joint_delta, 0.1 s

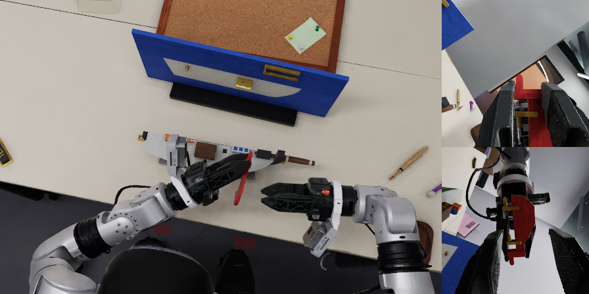R joints -42 -74 34 5 -92 -56 -79, 216 -105 202, -13 99 -2, -49 -4 87, 41. L joints -21 28 -41 -30 -91 0 1, 259 -57 219, 55 -78 29, -55 -7 83, 21. Camera 82 -54 940, 26 5 -96, 20 -98 0

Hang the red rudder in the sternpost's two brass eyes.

R498500498496498501498500 L505500497494468508509479
